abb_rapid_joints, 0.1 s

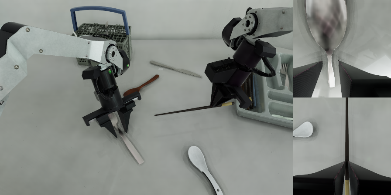R joints 8 122 93 -62 -15 -92, 388 -195 70, -6 25 -97, 98 18 -2, 6. L joints -25 135 100 -67 19 -58, 330 78 17, -31 -22 -93, 58 -81 0, 27. Camera 28 -1 467, 70 0 -72, 0 -100 0
T_ROB_R: MoveAbsJ [8.1,121.9,93.3,-62.1,-14.8,-91.7], vmax, fine, tool0;
T_ROB_R: g_MoveTo 6.3;
T_ROB_L: MoveAbsJ [-24.6,134.5,100.2,-67.2,18.9,-57.8], vmax, fine, tool0;
T_ROB_L: g_MoveTo 26.6;

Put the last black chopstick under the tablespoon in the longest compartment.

T_ROB_R: MoveAbsJ [4.3,118.8,93.5,-60.4,-14.9,-76.5], vmax, fine, tool0;
T_ROB_R: g_MoveTo 0.0;
T_ROB_L: MoveAbsJ [-24.6,133.7,101.2,-69.1,18.9,-57.8], vmax, fine, tool0;
T_ROB_L: g_MoveTo 28.0;
